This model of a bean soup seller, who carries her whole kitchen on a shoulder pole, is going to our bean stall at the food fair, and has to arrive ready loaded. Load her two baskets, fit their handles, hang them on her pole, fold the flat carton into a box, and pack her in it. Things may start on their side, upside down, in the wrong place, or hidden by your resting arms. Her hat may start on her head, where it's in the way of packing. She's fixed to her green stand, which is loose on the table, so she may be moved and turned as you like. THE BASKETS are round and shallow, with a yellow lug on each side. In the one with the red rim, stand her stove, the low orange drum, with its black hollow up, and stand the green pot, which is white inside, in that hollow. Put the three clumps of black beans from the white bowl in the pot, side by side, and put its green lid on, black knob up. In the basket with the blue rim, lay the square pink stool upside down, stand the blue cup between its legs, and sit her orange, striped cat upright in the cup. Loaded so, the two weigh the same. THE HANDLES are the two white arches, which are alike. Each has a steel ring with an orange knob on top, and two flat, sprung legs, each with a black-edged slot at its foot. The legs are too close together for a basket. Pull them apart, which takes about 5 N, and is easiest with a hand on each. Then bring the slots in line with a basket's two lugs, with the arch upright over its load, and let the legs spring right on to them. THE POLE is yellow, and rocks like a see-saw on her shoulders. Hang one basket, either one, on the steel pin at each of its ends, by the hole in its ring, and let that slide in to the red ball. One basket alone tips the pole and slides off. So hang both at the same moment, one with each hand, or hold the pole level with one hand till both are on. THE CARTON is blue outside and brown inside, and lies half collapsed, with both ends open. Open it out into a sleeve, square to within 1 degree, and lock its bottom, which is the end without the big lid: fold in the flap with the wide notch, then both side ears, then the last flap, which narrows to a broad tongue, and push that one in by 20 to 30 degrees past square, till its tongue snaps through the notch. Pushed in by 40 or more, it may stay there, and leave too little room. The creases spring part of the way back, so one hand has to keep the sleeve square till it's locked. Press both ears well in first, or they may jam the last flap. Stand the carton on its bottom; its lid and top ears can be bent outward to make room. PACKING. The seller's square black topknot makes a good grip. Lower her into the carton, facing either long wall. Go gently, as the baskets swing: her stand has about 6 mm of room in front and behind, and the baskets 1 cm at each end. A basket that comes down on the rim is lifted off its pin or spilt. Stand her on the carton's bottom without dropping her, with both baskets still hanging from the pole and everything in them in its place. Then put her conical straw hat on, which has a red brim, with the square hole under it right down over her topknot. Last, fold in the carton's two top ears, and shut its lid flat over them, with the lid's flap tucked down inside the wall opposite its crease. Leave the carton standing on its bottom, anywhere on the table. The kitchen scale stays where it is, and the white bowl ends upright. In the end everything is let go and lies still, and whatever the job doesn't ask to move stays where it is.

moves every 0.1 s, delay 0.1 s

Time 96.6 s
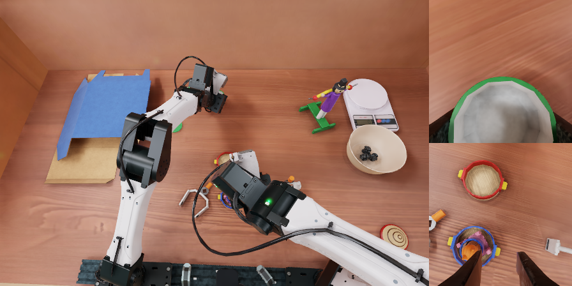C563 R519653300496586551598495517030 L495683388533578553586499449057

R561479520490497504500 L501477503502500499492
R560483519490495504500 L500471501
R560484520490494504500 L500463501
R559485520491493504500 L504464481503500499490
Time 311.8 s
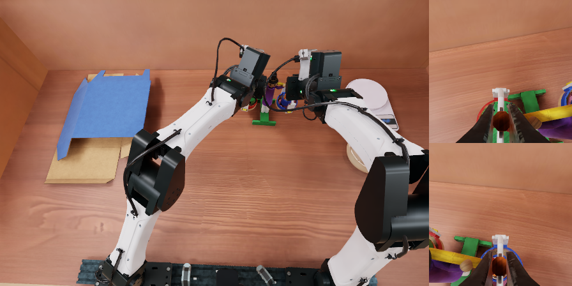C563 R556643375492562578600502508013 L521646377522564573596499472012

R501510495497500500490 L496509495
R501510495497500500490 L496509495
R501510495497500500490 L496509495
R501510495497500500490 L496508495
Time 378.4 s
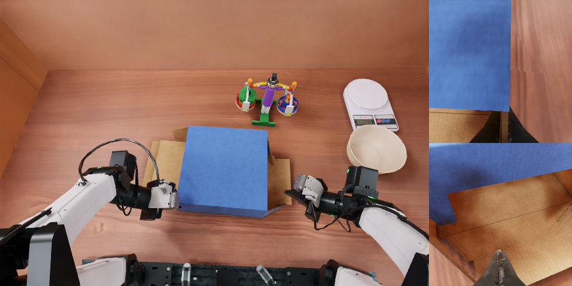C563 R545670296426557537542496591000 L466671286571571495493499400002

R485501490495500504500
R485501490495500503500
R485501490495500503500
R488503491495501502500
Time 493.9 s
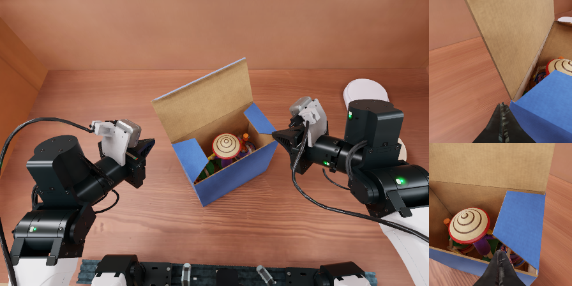C563 R529615313434550556571517568000 L458616311551544574583497445000

R500484484484517514500 L493496534505524500500
R500483485484518514500 L495497534506521501500
R500483486484518515500 L514492526507517501500
R500484487484518515500 L529492521506513501500
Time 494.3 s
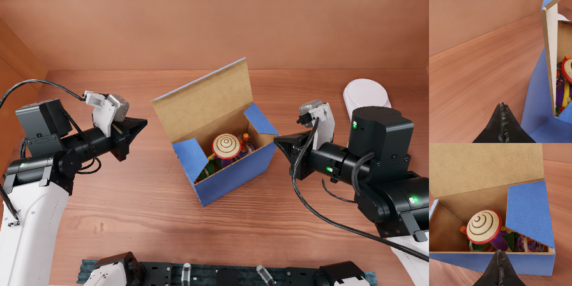C563 R529612308437550559577537552000 L453617325564544563572495430000

R499485487484519514500 L538490512504509501500
R497485488484519514500 L538489506500505500500
R496485490485519515514 L528486494
R497486492486520516506 L521483485
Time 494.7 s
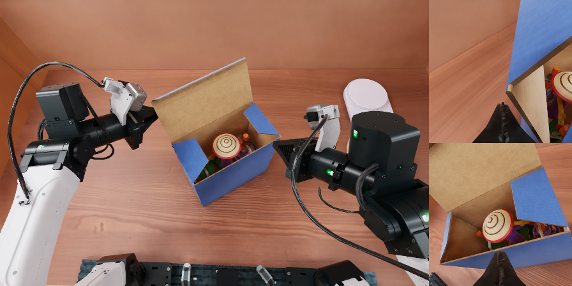C563 R528609304440552561578555531002 L464614328571541557563499422000

R495488492486520516505 L519483474
R494488493486520516500 L521482469
R493488495487521517507 L522490466
R493488497487521517500 L521502466
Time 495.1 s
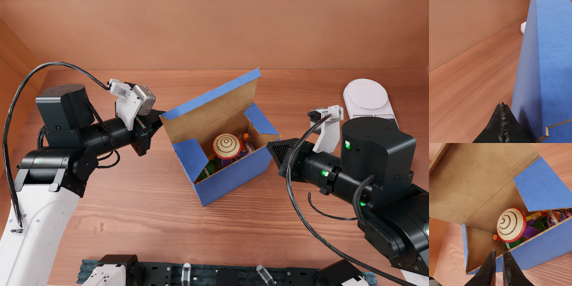C563 R524606302443551564572569510009 L471607320571540558563500422000

R492488498487522517507 L520518466496497500500
R491486500488522517505 L519526468495497500500
R490489501487522517507 L517531471495497500500
R490492503487523517505 L514534474495497501500
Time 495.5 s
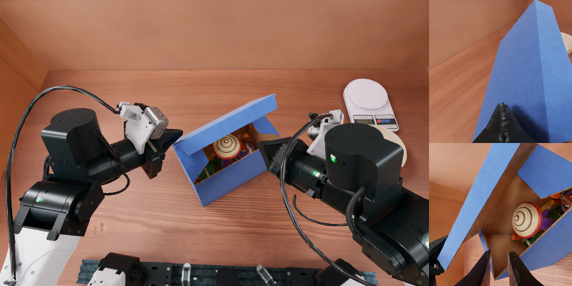C563 R520603300446551567560579488017 L478608309572539558562502421000

R490491503487523517507 L509529492491496505500
R490491503487523517505 L504521509488496510500
R491490502488523516507 L500511526484496515500
R491492501487523516505 L498502538484497518500
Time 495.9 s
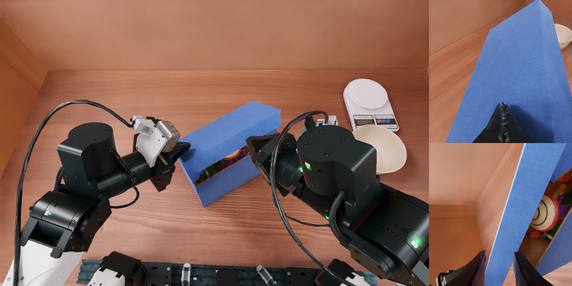C563 R514601300451551571542585468026 L480613306569547555563497423000

R496494502491517512500 L501501543490499518500
R501496503495512508500 L504503543495500516500
R502499507498507503500 L505512540495501515500
R498499511500504501500 L506518539493501515500
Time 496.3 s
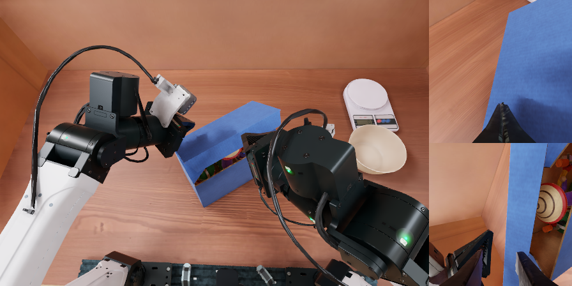C563 R512600301456552573526585455029 L482614320559566545565494424000

R494501514 L508521534494501515500
R493500516 L510523529495501514500
R497498511 L513525519496501513500
R500497507 L515527514496500512500
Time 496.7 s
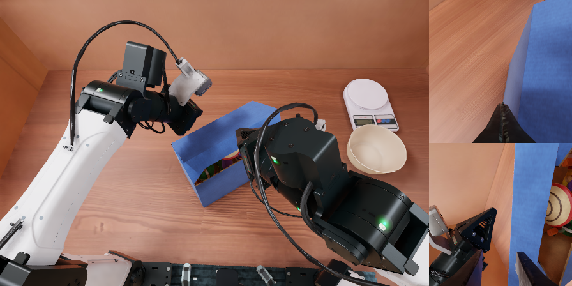C563 R509602304457553573526585454029 L486620331551577538565495424000

R501495503 L516528509495500511500
R502495503 L516528508494499511500
R502496503 L513523503496498509500
R502496503 L511516497498498507500
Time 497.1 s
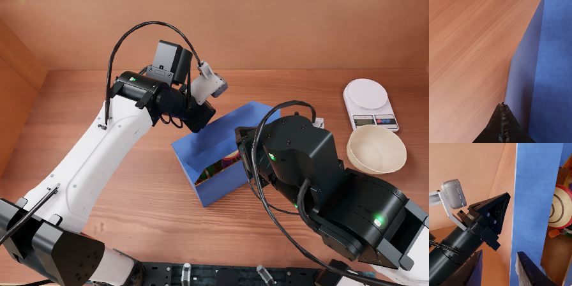C563 R509602305457553573526585454029 L491629335545583533563496423000

R502496503 L505509496500498504500
R502496503 L502507497500498504500
R501496502 L499507497499499504500
R501496502 L499508496499499504500
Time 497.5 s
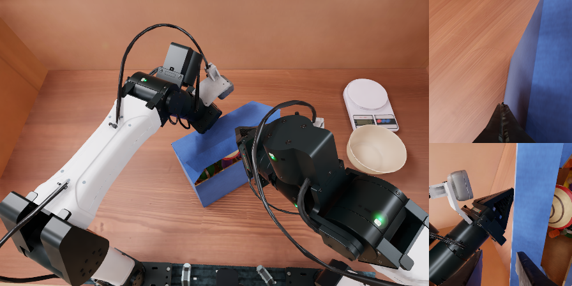C563 R509602305458553573525585454029 L493630335543584533564498423000

R501497502 L500508496499499503500
R501497502 L500508496499499503500
R501497502 L500508495499499503500
R501497502 L500508495499500503500
R501498502 L500508495499500504500
R501498501 L500508495499500504500
L500508496499500503500
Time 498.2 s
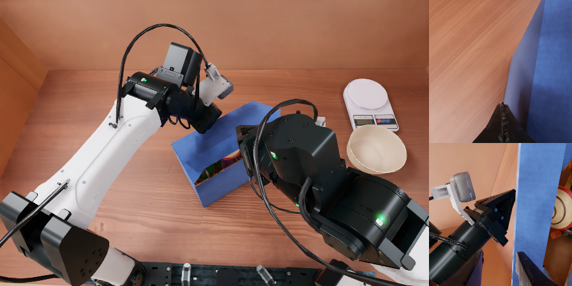C563 R510601305458552574525585454029 L493630335543584533564498424000

L500508496499500503500
L500508495499500503500
L500508495499500503500
L500508495499500503500
L500508495499500503500
L500508495499500503500
L500507496499500503500
L500505497
L500504497
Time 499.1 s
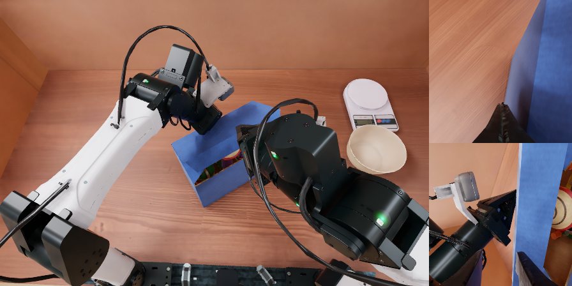C563 R510601306458552574525585454029 L493631335541585533565499424000

L500503496
L501503496
L501503496
L501503496
L501503496
R499508501 L501503496
R499515503500499500500 L501503497
R500527501 L501503497
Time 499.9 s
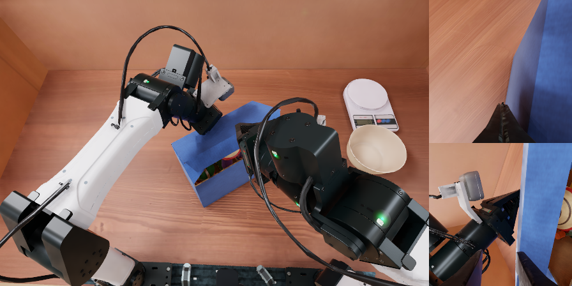C563 R509600306457551575524586455029 L493631335540585534565500424000

R501537498497498497500 L501503497
R501537495497497498500 L501503497
R501535493497497498500 L501503497
R501532493497498498500 L501503496
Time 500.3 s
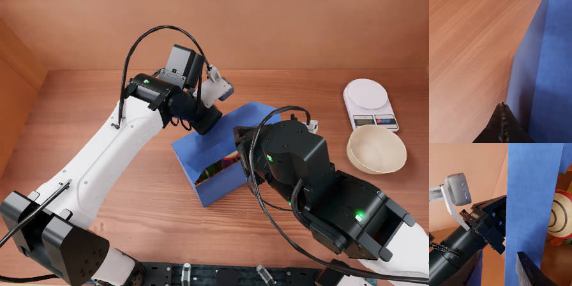C563 R509606308456549576523587457029 L493631335540585534565500424000

R501537494496498497500 L501502496
R500542495494498495500 L505502492
R500546495493499494500 L507502489
R499545496492499493500 L508502489
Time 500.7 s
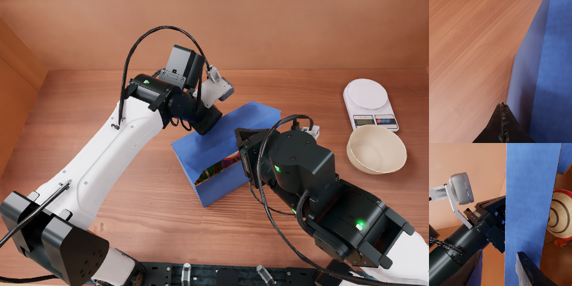C563 R509607307454543578520590461029 L493631335539585535565501424000

R499546496492499493500 L510502486497502499500
R499546496492499492500 L511503484497502498500
R499548496491499492500 L513503482496503498500
R499551497491499491500 L513503482495503497500
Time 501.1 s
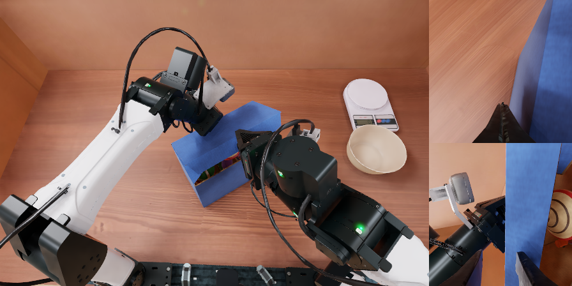C563 R509607307453541578518591463029 L493631335537585538567504425000

R499553497490499491500 L514502483495504496500
R499552496491499491500 L514503483494504496500
R499548497491499492500 L514503484494505495500
R499544497491499492500 L514503484494505495500
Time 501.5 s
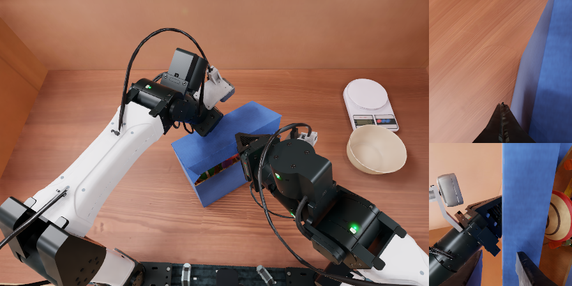C563 R509611307453543578519590462029 L492631335535585540568506427000

R498540497492499493500 L514503483494505495500
R498539497492499493500 L515503483494505495500
R498540497492499493500 L515503483494505495500
R498539497492499493500 L514503483494505495500
R498540497492499493500 L514503483494505495500
R499540497492499492500 L515503483494505495500
R498540498492499492500 L515503483494505495500
R497539500492499493500 L515504483494505495500
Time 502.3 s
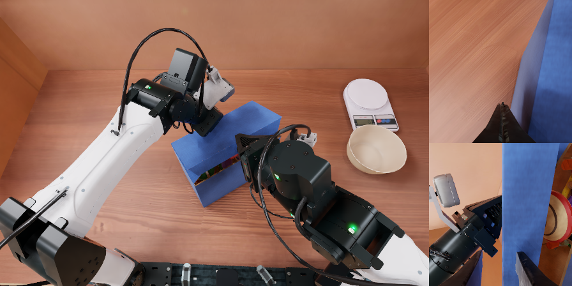C563 R509612307453543578519590462029 L492630335535585540568506427000

R497539500492499492500 L515504483494505495500
R497540500492499492500 L515504483494505496500
R497545498492499492495 L515504483494505496500
R497551496492498492495 L515504484494505496500
R499556495491499492500 L515504483493506495500
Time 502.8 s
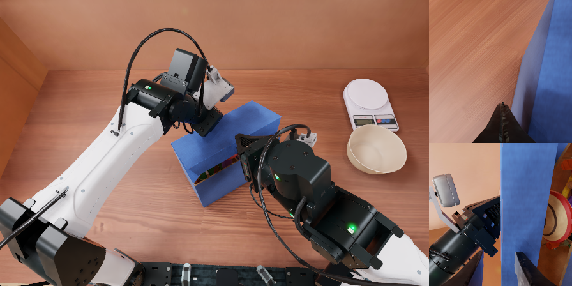C563 R509612307453542578519591462026 L492630335535584541568507427000

R501560493490499492500 L516504481493506494500
R501558494491499492500 L517504481492507494500
R501552495492500493500 L518504480492507494500
R500541496494500495500 L518505480492507494500
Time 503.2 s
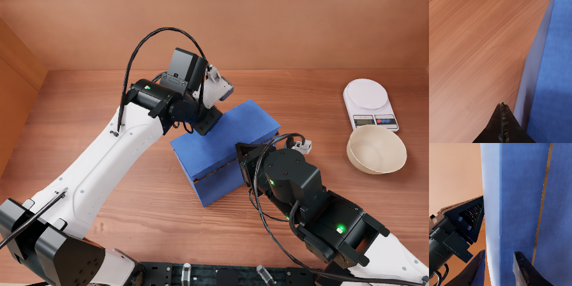C563 R510621306454546576522589459025 L491630336533584542569509428000

R500532497495500496500 L518505480492507494500
R500530498496500496500 L518505480492507494500
R500533497495500496500 L518505480492507494500
R500536497495500495500 L518505480492507494500
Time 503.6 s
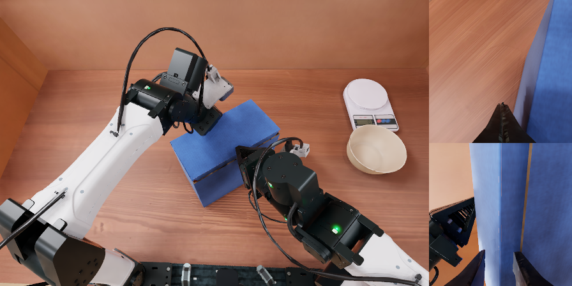C563 R510623306454546576522589460025 L491630336533584542569509428000

R500539496494500495500 L519506480491507493500
R500539496493500494500 L519506480491507493500
R501539496493500493500 L519506480491507493500
R501539496492500493500 L519506480491507493500
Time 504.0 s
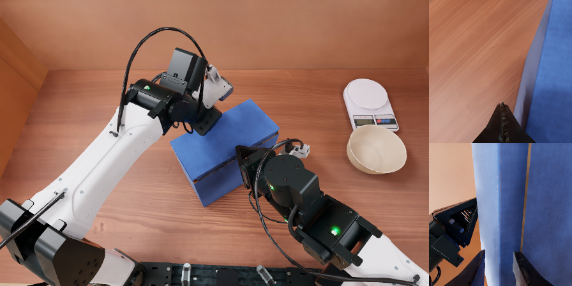C563 R510623306453544577520590461025 L491630336533584543569509428000

R501539496492500493500 L519506480491507493500
R501539496492500493500 L519506480491507493500
R500539496492500493500 L519506480491507493500
R500539496492500493500 L519506480491507493500
R501539496492500493500 L519506480491507493500
R501539494492500493500 L517506484491507493500
R501539492492499493500 L515506487491507493500
R502531492491500493500 L513506490491507493500
R504524493490500492500 L511505494492507493500
R504515493490500492500 L510505495492507494500
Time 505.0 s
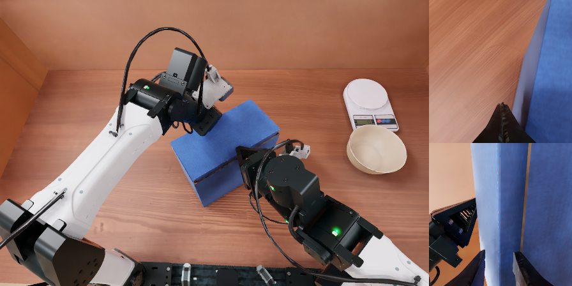C563 R510624305454545576521589460025 L492630335535584541568507427000

R503506495491501493500 L508505498494505496500
R502501495491501494510 L504505504495504496500
R501497495491501495510 L500505509496504497500
R500493496490500495527 L500505508496504497500
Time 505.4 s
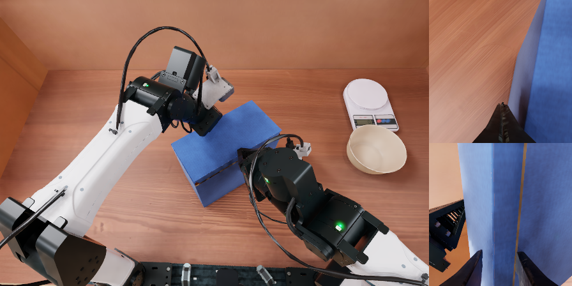C563 R512624304458556572529583452032 L492630334537585537566503425000

R499490496488500494523 L501504506497503498500
R498499497489500496520 L502502504498502497500
R498507497491500498509 L501501504498502498500
R500521496493500498505 L501501504498502498500
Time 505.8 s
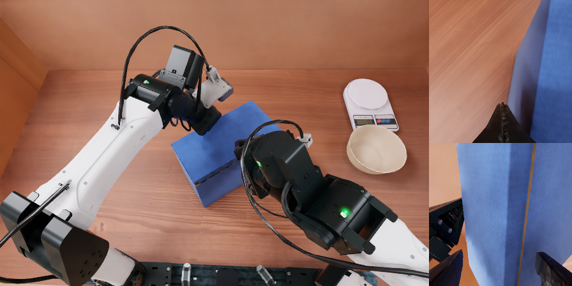C563 R512621303462565566534576444063 L492631335538586535565502424000

R500528496494501499500 L501501504498502498500
R500535495495500499500 L501501504498501498500
R501544492494500497500 L502501504498501498500
R502544491494500497500 L501501504498501498500
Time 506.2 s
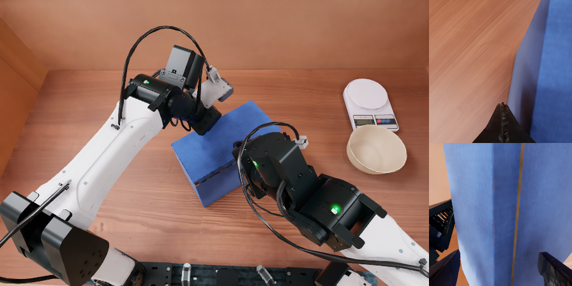C563 R511626304462567564534575443066 L492631335538586535565502424000

R502542491494500498500 L501501505498501498500
R504542491494500498500 L501501505498501498500
R506548489493500496500 L501501505498501498500
R505542488492500495500 L501500505498501498500
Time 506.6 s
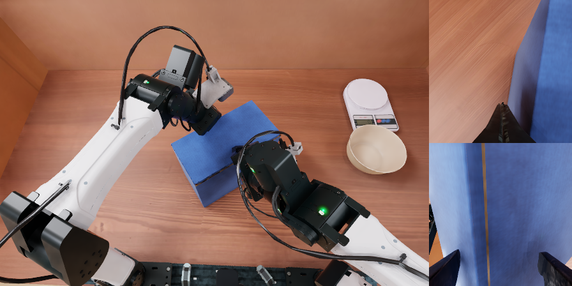C563 R511632305461565565533576444066 L492631335538586535565502424000

R506537487492500495500 L501501505498501498500
R506536487491500494500 L501500503499501498500
R507536488491500494500 L501499503
R510519484492500494500 L498480505
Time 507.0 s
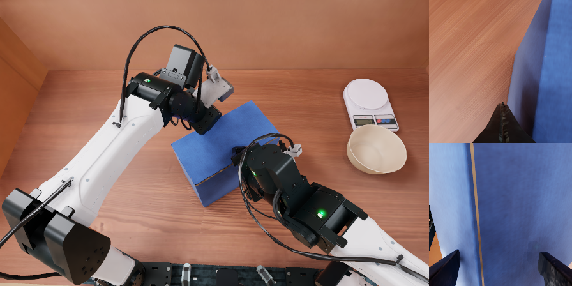C563 R510633305460563566532577445066 L492632335538586534565501424000

R512503480493500495500 L494461507
R513487479496500497500 L487456503503500496500
R510474482499500500500 L477458501508497495500
R505473488 L477472496506497496500
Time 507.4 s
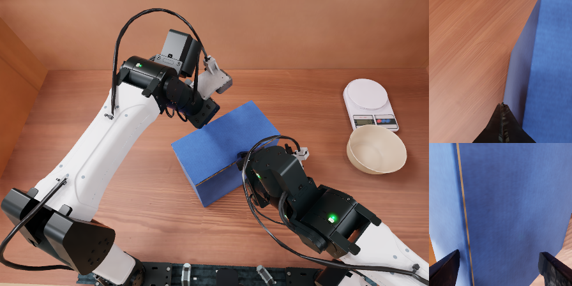C563 R514631300463569563535573441066 L490625334539587530565497424000

R508473495504499501500 L472473487507496496500
R515480498505497497500 L468480479507496496500
R517484499505496495500 L467485479506495496500
R521485503506493492500 L466484479507495496500
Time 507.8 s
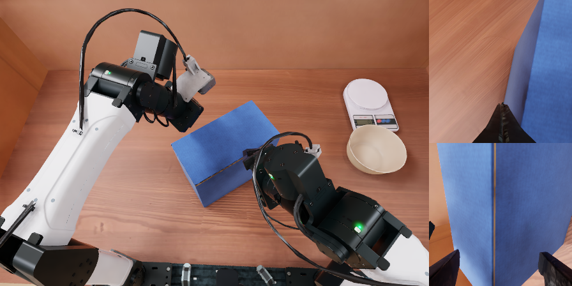C563 R517623299463566565536575444066 L482620330540585535568498427000

R522487504507490490500 L465485478507495496500
R521490504507489489500 L467486480507496496500
R520489503507487489500 L468485479508496496500
R521489503507486488500 L467487478508496496500
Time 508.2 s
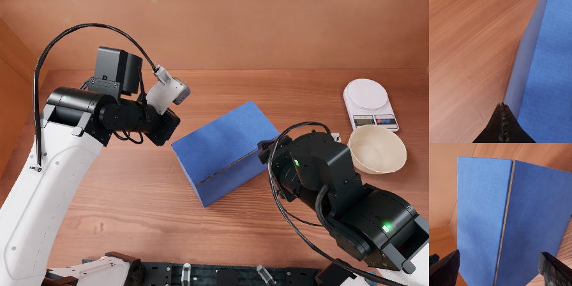C563 R526619302466565568545575451066 L471618322541582540573498432000

R519490502507486489500 L469488479507497497500
R517490501507486489500 L470488479507497497500
R516491501506486490500 L473490479506498497500
R514491501505487491500 L475492480505498497500
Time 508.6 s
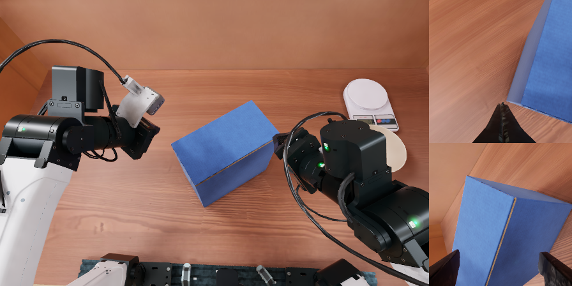C563 R534615305468564570557572460066 L460615316541578547577498436000

R510493499505488492500 L480491484505499498500
R507494499504489493500 L489493490504500499500
R507496498503490494500 L495495495503501499500
R507496499503491495500 L498497497
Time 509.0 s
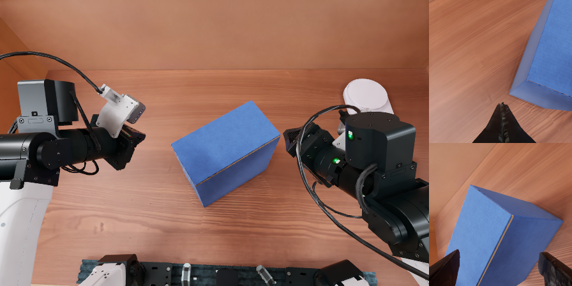C563 R540612307468563571566568469066 L454614311541576550578498438000

R505497499502492495500 L497498498
R503498498501492496500 L497498498
R502499499501493496500 L496497499
R503500499500494497500 L496497499
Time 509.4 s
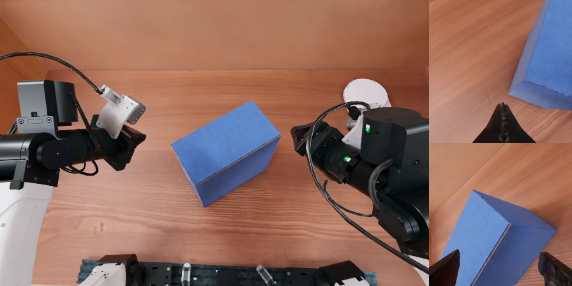C563 R543610307468562572571566475066 L455614311542576549578497437000

R502501499500494497500 L496497499
R500502498499495498500 L496497499
R497503497499496499500 L497497499
R497503497498497500500 L496497499
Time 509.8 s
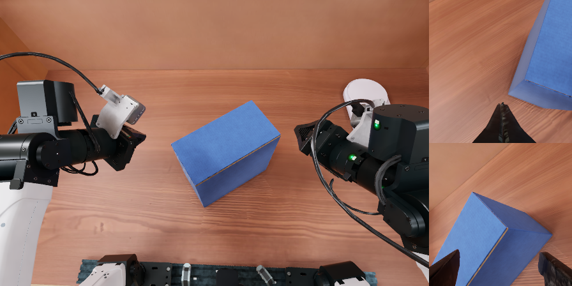C563 R545609308468562572574563478066 L455614311542576549578497437000

R497503497498498501500 L498497499
R497503497498498501500 L498497499
R497504497498498501500 L498497499
R497504497 L498497498
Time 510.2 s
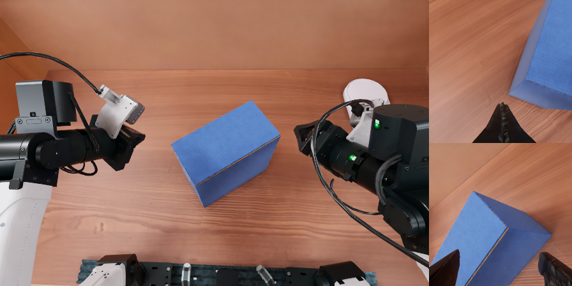C563 R544609308468562571575563479066 L454614311542576550578497437000

R498504497 L498497499
R498504497 L499498499
R497504497 L499499499
R497504497 L499499499
R497504497 L499499499
R497504497 L499498499
R497504497 L499498499
R497504497 L499498499
R498504497 L499498499
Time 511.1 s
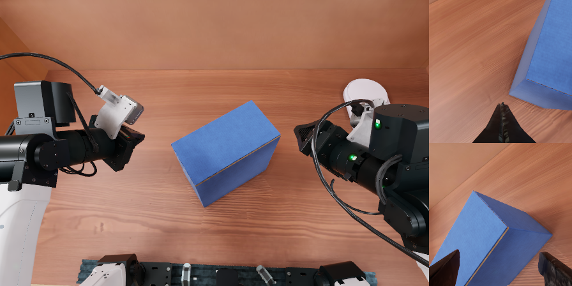C563 R544609308467562571575563480066 L454613311542576550578498438000

R498503498 L499498499
R499503499
R499503499
R499503499
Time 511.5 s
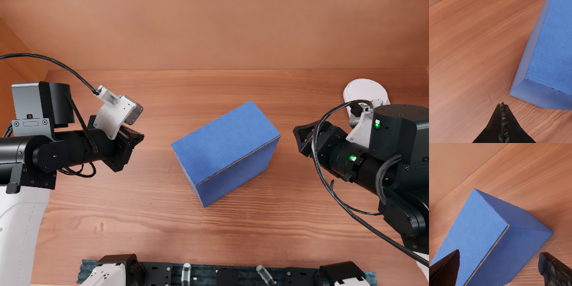C563 R544609308466562571574564480066 L454613311542575551578498438000

R500503499
R500503499
R500503499
R500503499
R500503499
R500503500499500500525 L499500501500500500540
R500502500499500500525 L500500501501500500540
R500502500499500500512 L500500501501500500540
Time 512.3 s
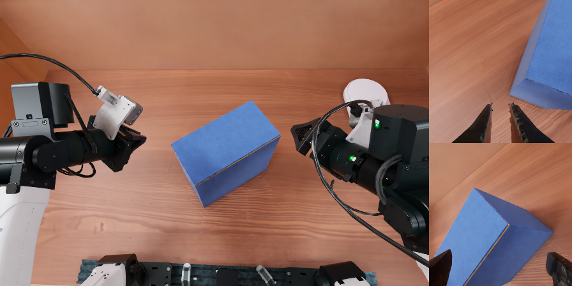C563 R544609307466562570574564480085 L454613311542575551578498438027

R500502500 L500500501500500500540
L500499501501500501540
L500498502501500501524
L500499501501500501509
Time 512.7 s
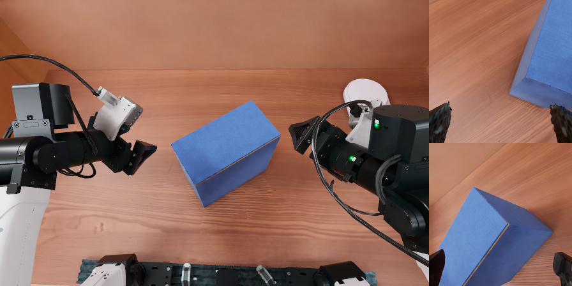C563 R544609307466563570574564479091 L454613310542575550578498438085

L500498501
L500499501
L500499502
L500499502
L500499502
L500499502
L500499502
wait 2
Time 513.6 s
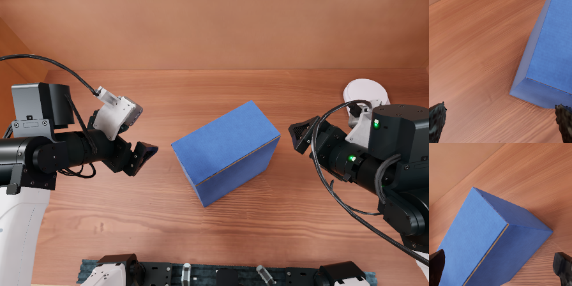C563 R544610307466563570574564479091 L454613310542575551578498438090

hold
hold
hold
hold
